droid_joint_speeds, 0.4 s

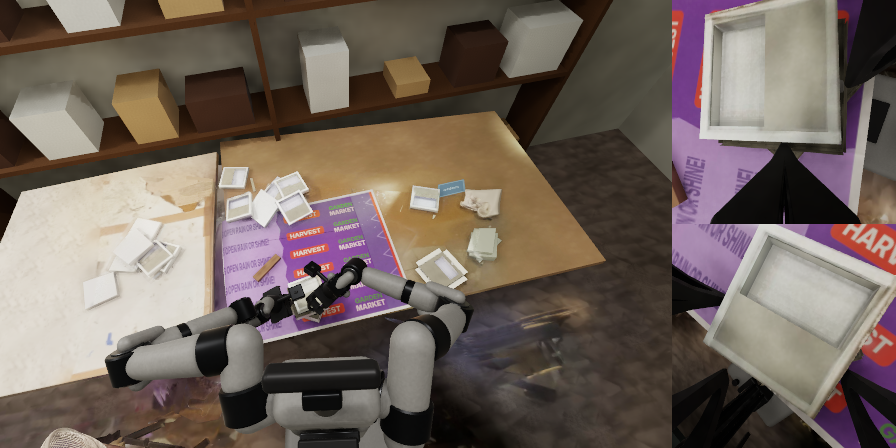R joints -36 33 -62 -110 77 58 20, 340 41 91, 4 45 -89, 73 -62 -28, 90. L joints -30 76 -66 -132 19 29 -10, 331 139 79, 33 -42 -85, -92 -34 -19, 0. Camera -104 -33 1212, 55 1 -83, -2 -100 -3

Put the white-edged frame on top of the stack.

[-0.06, -0.02, -0.11, 0.06, -0.01, -0.10, -0.03, 0.00, -0.05, -0.02, -0.13, 0.07, 0.01, -0.06, 0.05, 1.00]
